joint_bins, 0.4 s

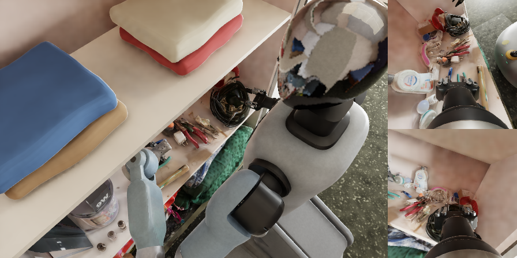R joints -88 7 -14 123 25 23 60, 351 -317 170, 97 8 -24, 16 -92 35, 42. L joints 42 -41 3 -113 18 18 55, 440 102 112, 36 -50 -79, -88 11 -47, 43. Camera -46 445 1124, 37 -42 -83, -75 -66 0

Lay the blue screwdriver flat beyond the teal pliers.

128 128 128 128 128 128 128 103 127 129 129 128 127 128 127 109
